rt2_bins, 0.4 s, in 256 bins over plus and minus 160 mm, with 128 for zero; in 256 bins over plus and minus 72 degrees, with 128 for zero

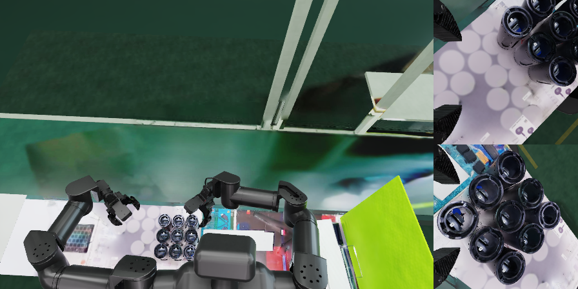R 303 123 177, -34 36 -87, 73 68 0, 85. L 304 426 213, -18 -18 -97, -72 70 0, 86. Camera -4 28 1489, 48 -1 -88, 1 -100 1

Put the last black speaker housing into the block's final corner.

0 127 39 142 128 129 106 46 128 128 128 128 128 128 47
